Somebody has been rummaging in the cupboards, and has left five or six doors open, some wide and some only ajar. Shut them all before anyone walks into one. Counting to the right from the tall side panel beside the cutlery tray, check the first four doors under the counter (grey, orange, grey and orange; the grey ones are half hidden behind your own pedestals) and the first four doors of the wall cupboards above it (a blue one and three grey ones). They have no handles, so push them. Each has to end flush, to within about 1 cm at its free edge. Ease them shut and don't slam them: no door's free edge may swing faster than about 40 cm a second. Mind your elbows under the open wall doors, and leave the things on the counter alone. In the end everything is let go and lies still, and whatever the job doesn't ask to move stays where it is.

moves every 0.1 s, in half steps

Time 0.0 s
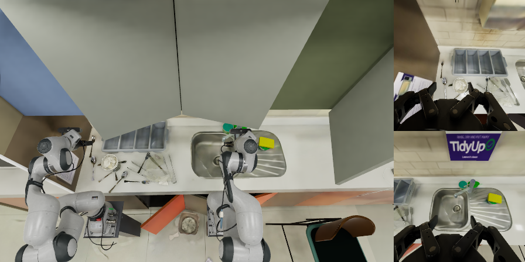C560 R570799406498588548600502501089e559754254 L332798403500587549600498502089e355752252

R498492482502502502460 L504496482500504504460
R495486463502504504460 L507494462499508508460
R497476442502506504460 L511486439497512512460
R498470436502508504460 L514484431497514514460
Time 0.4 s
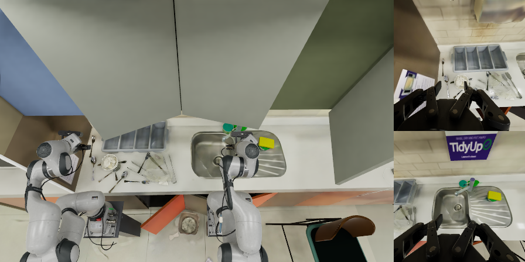C560 R570795398497587549600504498063e558762248 L334796395498588548600504495062e356760246

R497468438502508504460 L514482431497514514460
R501466438502508502460 L518482433497514512460
R505464440502508502460 L520482433497516512460
R509458443502506502460 L521474438497516510462
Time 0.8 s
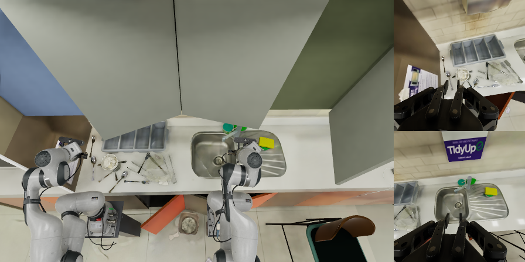C560 R570788385498586551600506493027e554775241 L338792381496588547598513484024e355775238

R511458445500506502469 L523470438497516508471
R521444440500506500478 L532458430497520508480
R528434432502508500487 L543448425499522508490
R538424431502506498500 L554434430504522502500
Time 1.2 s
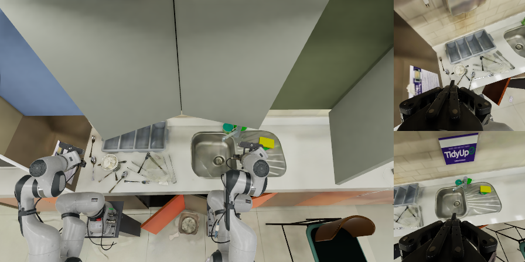C560 R574777375500585552599507488000e551781239 L344784369497588547594518472000e351785234

R540426435502504496500e474504502 L557430441506520499500
R547424446504504496500e478492504 L560424459508516495500
R551424446508504497500 L563420467511512491500
R553424448510500495500 L566418482513506487500
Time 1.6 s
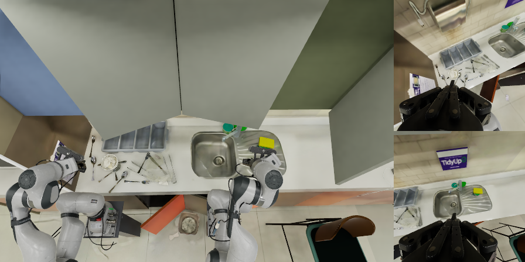C560 R584759361505582557599505485000e547782239 L358766359508584554591516461000e346788234

R552424452512498495500 L567418488515502485500
R554424454516498495500e502496500 L570418500517498483500
R558424457519498494500e498494502 L570418504520496482500
R560426455523498494500 L567418510524492480500
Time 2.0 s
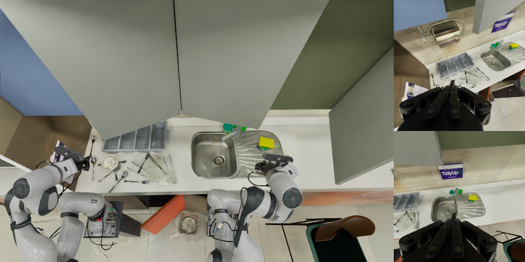C560 R596743352507573568599502487000e549783239 L372748358517573566593510464000e347787234

R560426457527496494500 L567418512526488478500e518502500
R551438462526494496500 L559432513526486482500e518508500
R543450470524494496500e506512497 L551444512521488486500
R541450471526494496500e496510498 L549444512523486486500
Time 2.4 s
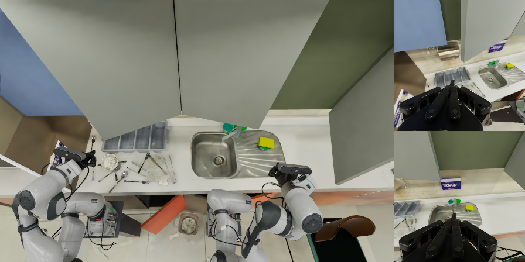C560 R606730344506558581600502492000e552786238 L384734361519558579597503474000e351788234

R545446466530496499500 L553438515527482486500
R526468474518496500500 L533464509519488494500e524512500
R506494495504496500500 L510494503504496498500e500504500
R497502508e498494502 L496504500
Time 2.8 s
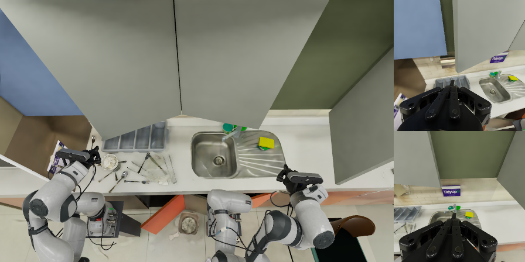C560 R610724341504549587600502495000e552788238 L389728362516549586598501481000e357790234

hold
hold
hold
hold
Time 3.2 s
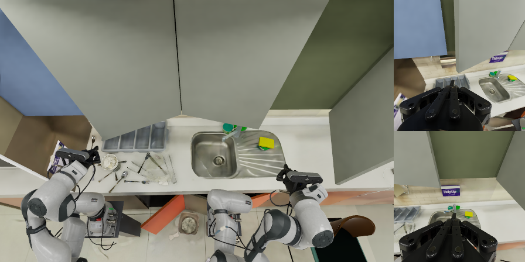C560 R610724340505550587600502494000e551787238 L389728363516549586598501482000e355789234

hold
hold
hold
hold
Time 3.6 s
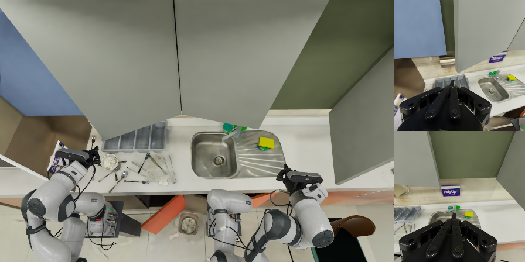C560 R610724341504550587600502494000e551787238 L389728362516549586598501481000e355789234

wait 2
R517498489502498500500 L516490501498500502500
R532496479 L534480505496500504500
R551494466502494500500e506482504 L555470509494496505500
R557494465502494498500e509474507 L561466513496494504500e518438520
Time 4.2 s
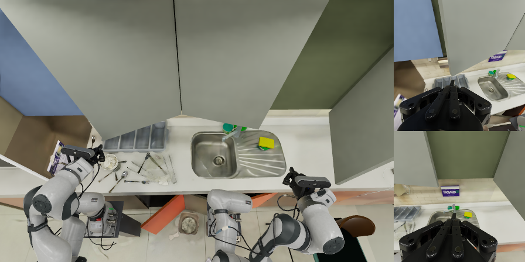C560 R618723336502548588600502496000e553785238 L397724364514552584598503482000e357782236

R559492463502494500500 L559468511498492504500e520446520
R553494462502494500500 L555472513498494502500
R555494463504492500500 L553472519498492502500
R561494465504494500500e529476509 L529480535500494502500
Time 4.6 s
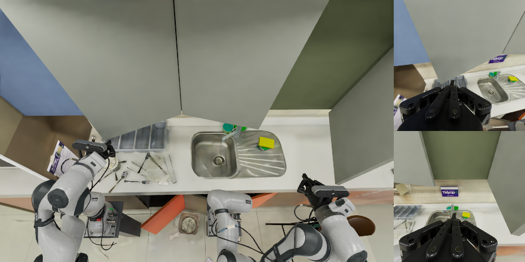C560 R630722328498545589600502501000e558781239 L407718367509553584599505486000e361773240

R561494465502494500500e523472510 L508490543
R559494463502494498500 L495500538
R559494465504494498500 L497500530498502500500
R559496467506492501500 L498500526
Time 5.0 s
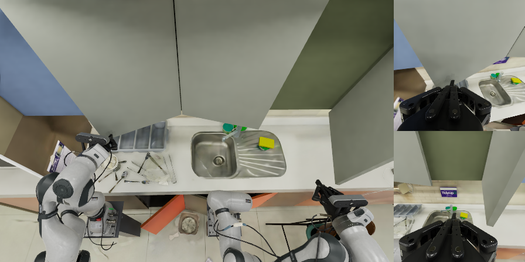C560 R642721321495543590600501505000e565777241 L407718374508554584599505487000e364769242

R563498469504492500500 L495498532
R563494469504492500500 L495498536498500500500
R565496473506492499500 L494498550
R564496475506492499500e556486521 L495498564496502502500
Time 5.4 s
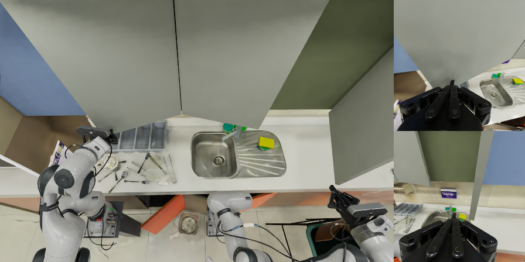C560 R655720315490538592599501510000e577775244 L405718382508555583599506487000e365764245

R568498480508490501500e564488526 L494496570
R568496484508490499500 L496496568
R568494498510486499500 L498496566498500500500
R568496506512482499500 L500500566496500502500
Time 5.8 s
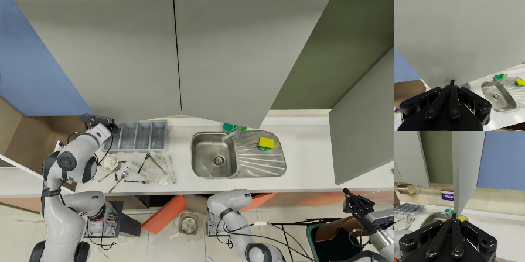C560 R667719313484533593599499517000e589773249 L404718394508556582599506486000e367756251

R564494526514478499500 L500496564
R555492533514478499500 L501496558498500502500
R534496523508488501500 L503498532
R520494520504490500500 L504498518
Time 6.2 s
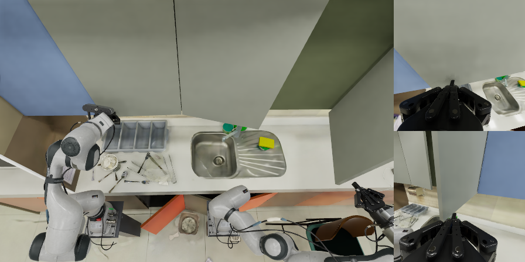C560 R679718319471524593595496531000e607772261 L404718406508559581599507486000e369749258

R510496521504490498500 L503498510
R515498533506486501500 L501500514
R519500534508488503500 L501498516
R509500511504494500500 L501498510
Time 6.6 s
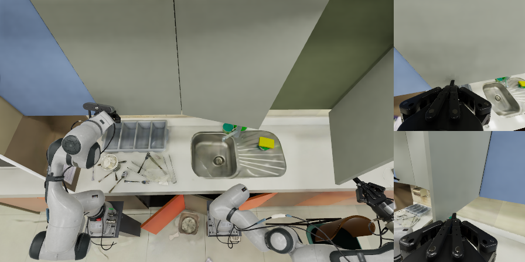C560 R681717325464520591592495538000e612771267 L404718408508558581599507486000e369748259

R498500504 L501498506
R493500509500498500500 L502500504
R494500520 L501498506
R498502518504496500500 L501498508
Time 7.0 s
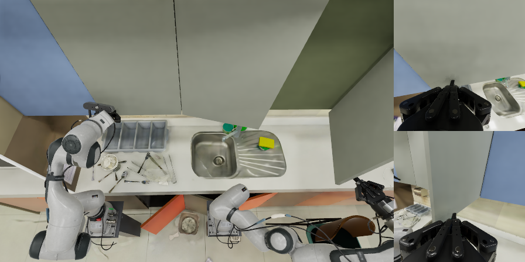C560 R680717327463520591592494539000e612772267 L404718408508558581599507486000e369748260

R497502514504496500500 L501498508
R495502514 L501500506
R497500512500498500500 L502500504
R499500506 L502500504
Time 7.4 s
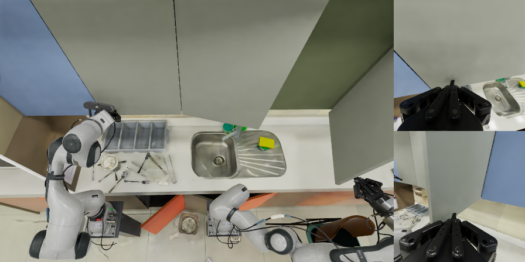C560 R679717329461519590591493541000e612773267 L404718409508558581599507486000e369747260

L502498504
hold
hold
hold
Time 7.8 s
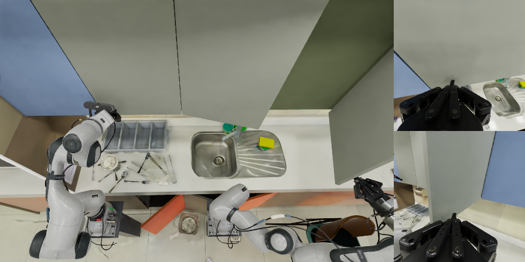C560 R679717329461519590591493541000e612773267 L404718409508558581599507486000e370747260

hold
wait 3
R488502503 L501514488498502502500
R475502508498502500500 L500530474498506504500
R467500509 L501552464495510508500
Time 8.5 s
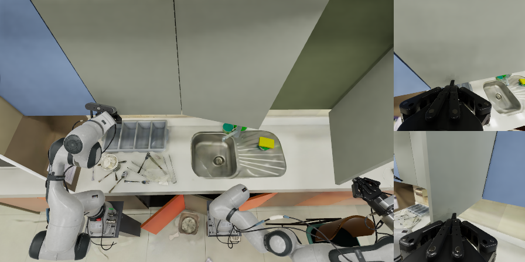C560 R677717330461520590591493541000e611774264 L405722407508560580598509483000e369749258

R467500509496504500500 L501562460497510508500
R469500511 L503566470497510510500
R469500515498502500500 L502566474497512510500
R454500520498504500500 L506566474497512510500
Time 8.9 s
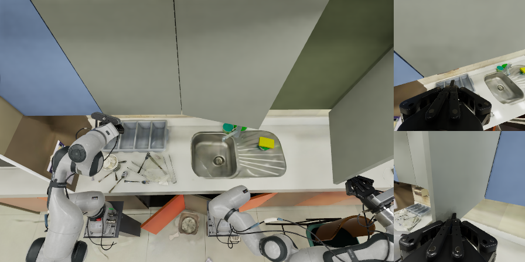C560 R671717332463522590592494539000e605775258 L405735402509562578596516476000e364754252

R442500523496506500500 L506566474497514510500
R433502532494508499500 L506568476499512510500
R433502536494508499500 L506568478499512510500
R434500539494506499500 L508566477499512510500
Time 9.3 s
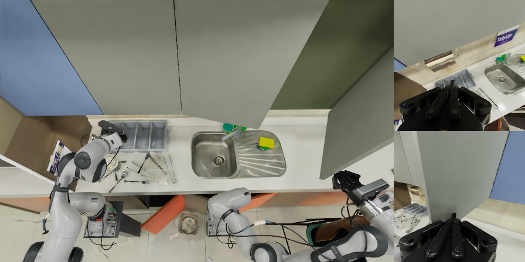C560 R660717337467526591594495535000e595777251 L407747398510564576592522469000e360758248

R436502539494506499500 L512566477499514510500
R440502541496506500500 L512566477499514510500
R442502545496508500500 L512566479499514510500
R442502547494508499500 L514564479499514512500
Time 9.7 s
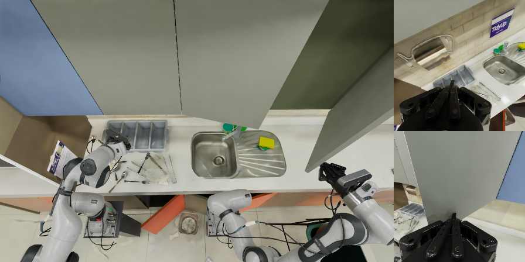C560 R646717347472531591595496531000e586777246 L410762394512566574586531459000e354763244

R444502549494508499500 L516564477501514512500
R445502552494506499500 L518564477501514510500
R451502554494506499500 L518564477501514510500
R453502554494508499500e460478499 L522562478501514512500
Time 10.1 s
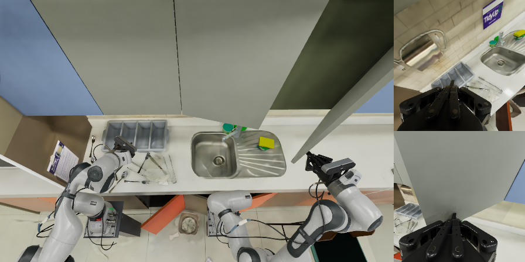C560 R635717357476536590596496527000e579774245 L414775390514567573578538451000e348766242

R455500556494508499500e460474501 L526560480503514512500
R455504558494508501500 L528558478503514512500
R459502561494508501500 L530558478505516512500
R462502563494508499500 L534556477505516512500
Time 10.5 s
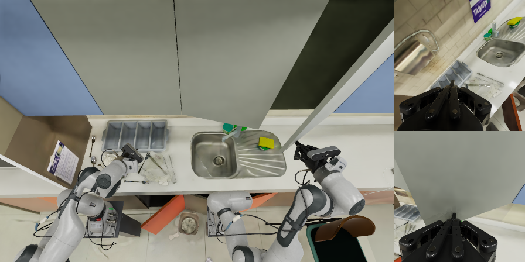C560 R626717369481540590598497522000e573769246 L421787386515566574568548444000e344767241

R466502563492508499500 L536554477505514512500
R468502564492508501500 L538552479505514512500
R470502566494508501500 L540550479507514513500
R474502568494508501500 L542550480507516513500
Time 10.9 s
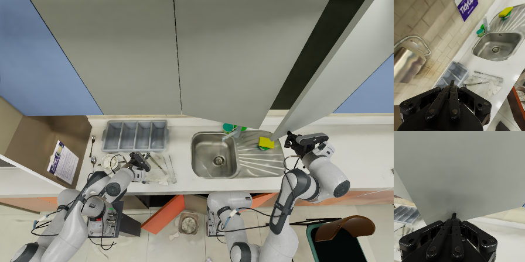C560 R619717382486545588599498517000e571762249 L429798382516564575556557440000e343766242

R478504568494508499500 L542548478507516513500
R480502569492508499500 L542546478507516513500
R482502569494508501500 L542544478509514513500
R484502571494508501500 L544544476511514513500
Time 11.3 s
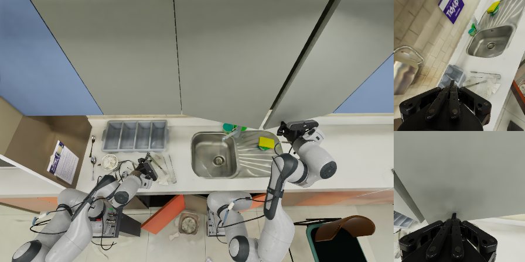C560 R615717396491550586599499512000e570754255 L439807377519561577542566438000e344764243

R488502571494508501500 L544542476511514513500
R490502569492508501500 L544542480509514513500
R494500566494508501500 L542540480509514513500
R500500552496506502500 L542542478511516513500
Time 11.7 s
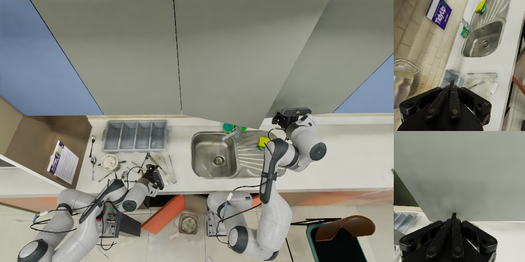C560 R613717409495554584600499507000e569746262 L447815372521558578530573438000e347764243

R501502540496504502500 L540540475513516513500
R502502524 L540542475513516511500
R500500518 L540542475511516511500
R497502486500504502500 L538546475511516511500
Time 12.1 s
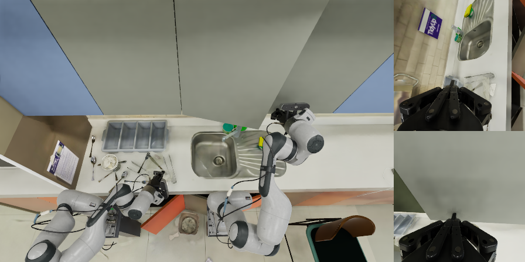C560 R613717414496555583600500505000e569743265 L458825366527553580513581442000e352766242

R493502461 L534546475513516513500
R479504438502508500500 L534546475513518511500
R469506435504510500500 L532544475513516511500
R461508440504512498500 L530546475513518511500
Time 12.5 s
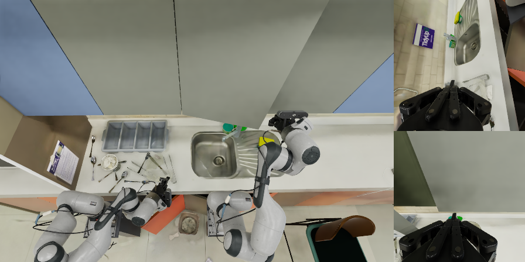C560 R607717403500554584600500500000e563749258 L465836359534549580497586449000e357769241

R461508444504510498500 L530548475513518511500
R463506445504510500500 L528546476513516509500
R461508444504508500500 L528546478513516509500
R463506445504508500500 L530546476513518509500
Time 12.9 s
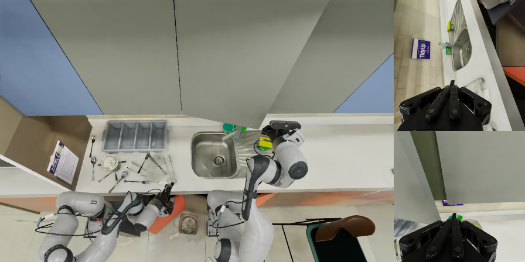C560 R599716391506551586600500494000e554759250 L472846352541545579484589457000e362776239

R454506448504506500500 L526550478511518509500
R450506454504506500500 L526550480511516511500
R441508467 L528550478511516511500
R438508475502504502500e473538484 L528550480511516511500
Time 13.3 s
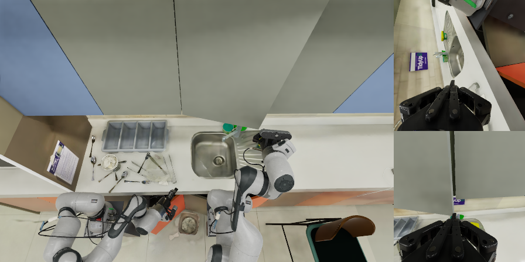C560 R588717382509548587600500490000e548768245 L478858347548544576471590467000e366784237

R435506490500504502500 L526552482511516511500
R434506500500504502500 L527554484511516511500
R454506526 L527552484509516511500
R478506544 L527552486509516513500
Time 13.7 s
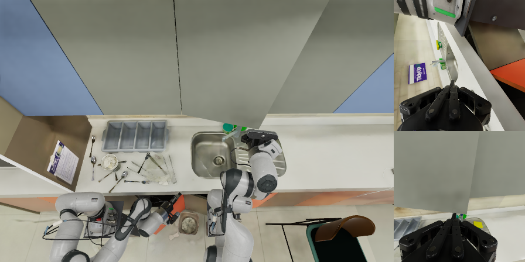C560 R576717384510548587599500488000e544770244 L484870341554544572459588476000e371793236

R498504550498500502500 L527552486509516513500
R502502542 L529554488509514513500
R501498532498500502500 L527558490509514515500
R501500534498500502500 L529558490509514517500
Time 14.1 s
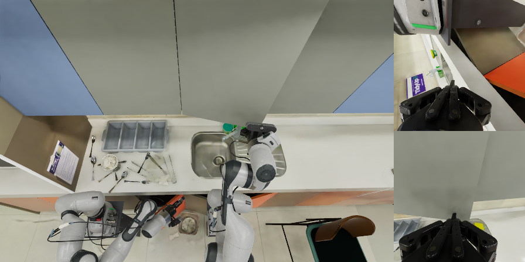C560 R576717391510550586599500489000e545764248 L489882337557546568448584486000e377800237

R501504538496500502500 L529552494507514515500
R501502554496498504500 L528554496507514515500
R500502564496498504500 L528556498505514516500
R500500572494498503500 L530558497505512516500
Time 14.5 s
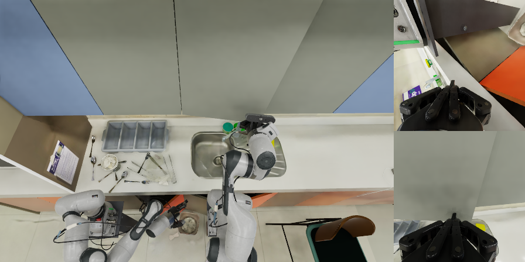C560 R576718402508553584599501490000e547756253 L495895335558551563437578494000e384804241

R500500570494498503500 L532556501505512516500
R500498552 L530558501504514518500
R501500538498500502500 L528560500504514518500
R498504522 L530558505504512518500
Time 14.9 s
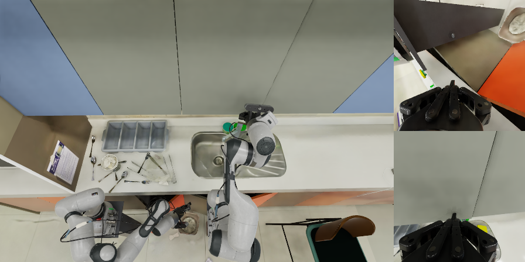C560 R576717412507556583600502490000e548748259 L501907333557558558428569502000e393807246

R498502518 L532560505504512518500
R507514493498500504500 L530560507504512520500
R513526471497500508500 L532560507502512520500
R522546458497500514500 L533560509502512520500
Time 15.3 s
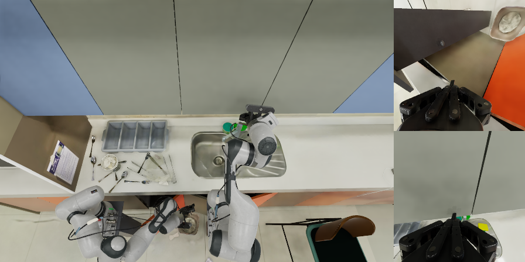C560 R577720410505557582599506490000e549749258 L508920332554565553420559510000e403809254

R524558458499500516500 L531564509502514520500
R523562466497502516500 L529560511502512520500
R521556472497502514500 L529558513502512518500
R518550475497502512500 L527550512502510518500
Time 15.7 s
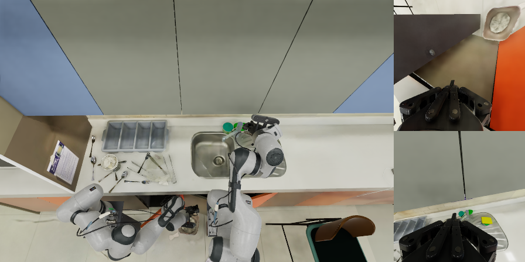C560 R581731403500559581598516489000e549756252 L515931333550572548414548518000e413810265

R518544479499500510500 L521542512501508514500
R513536483499500508500 L513534511501506512500
R511528487499500508500 L509528511503504510500
R509518493 L501520508503502506500
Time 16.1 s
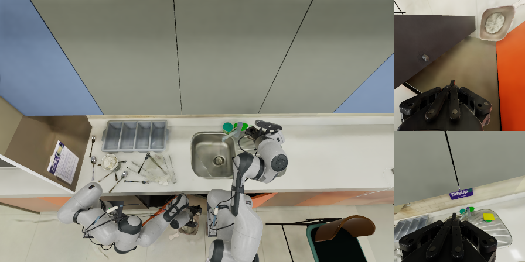C560 R584737399497560580597521489000e549760249 L519937334547576545412542522000e419810274

R506514495498502502500 L503514508503502506500
R506514495498502502500 L501514512503502506500
R507518493 L505516514501502506500
R506516495500500504500 L505516514
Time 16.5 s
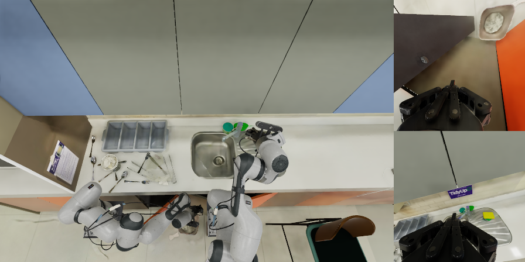C560 R584739399497561579597522488000e548761249 L520939334546577545411540523000e420811277

R506514495 L501516512503502506500
R506514495500500504500 L503516508503502506500
R502512496 L501514508
R502508496 L497510512
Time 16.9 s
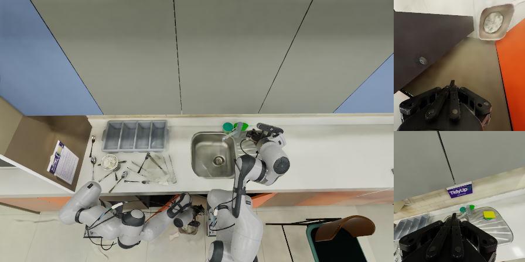C560 R585741397495561579596523488000e548762248 L522940335545578544411538524000e422811281

R502506498 L491508509
R502506500 L492506505
R502506500 L491506507
R502504500 L491506509
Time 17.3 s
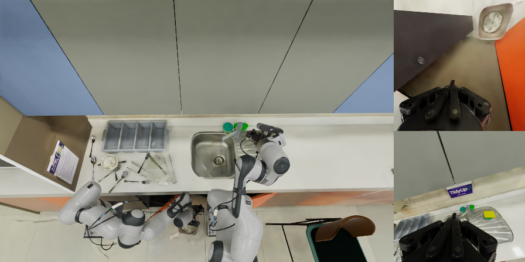C560 R585742397495561579596524488000e548762248 L522941336545578544411538524000e422811281

L496504506
hold
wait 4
R507516493497502506500 L509500509504500500500
R513532485497502510500 L517500515508500501500
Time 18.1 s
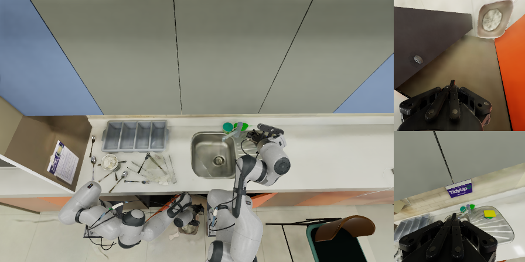C560 R586744397494561579596526486000e548763248 L522941337544577546410536525000e422812281

R520550476497502512500 L522500520510500501500
R521558472497500514500 L521502518508500501500
R523562470495502514500 L518500520508500501500
R525560470495502514500 L516500521508500503500
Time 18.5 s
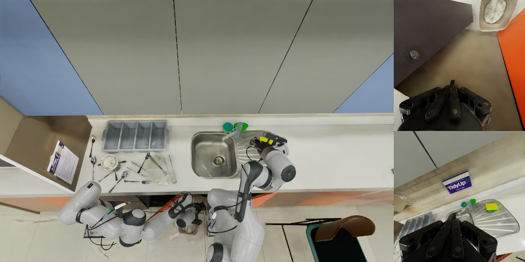C560 R591756391489562577592536484000e546768245 L526941341544574551410534528000e422815283

R525560470493502513500 L516502521508498503500
R527562470493502513500 L516502521508498501500
R526560472495502514500 L518502528510498503500
R524562472495504514500 L519500536514500503500
